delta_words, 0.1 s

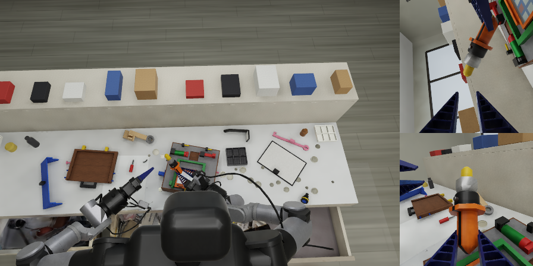R -85 1197 367, -80 5 59, 59 11 80, 26. L -197 1131 351, 74 7 66, -24 96 16, 26. Camera 1341, 1 91 42, 100 -1 0

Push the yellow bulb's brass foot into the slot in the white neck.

R right 0 tipaway 0 close 26 L left 10 down 5 near 8 tipnear 4 ccw 1 tipright 8 open 1
